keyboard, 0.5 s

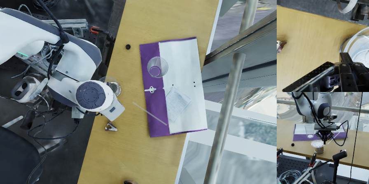R -137 768 7, -6 100 -1, 2 1 100, 3. Camera 867, 0 100 4, 100 0 0

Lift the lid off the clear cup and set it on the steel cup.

> x3
